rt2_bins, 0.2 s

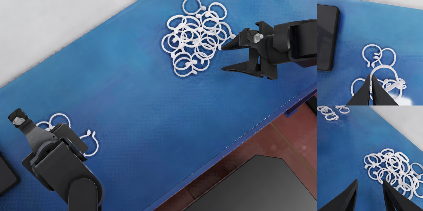R 498 -156 88, 52 61 -60, 80 -59 10, 40. L 568 230 65, 49 7 -87, 14 -99 0, 3. Base. Camera 328 142 885, 21 -15 -97, -59 -80 0

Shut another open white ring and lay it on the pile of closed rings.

0 126 147 130 127 113 136 152 122 108 132 131 126 116 255 128 128 128
